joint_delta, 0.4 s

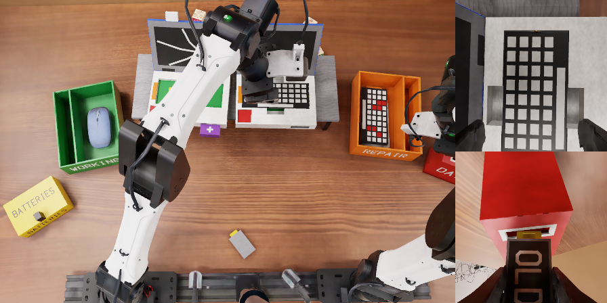R joints -21 100 73 -58 36 -85, 272 -464 134, -16 -57 -81, 90 -42 12, 33. L joints -31 136 135 -74 22 59, 414 -64 159, 3 -46 -89, -100 4 -5, 71. Camera 24 27 902, 31 1 -95, -2 -100 -2

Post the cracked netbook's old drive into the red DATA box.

R500504486519501499467 L500500500500500500501
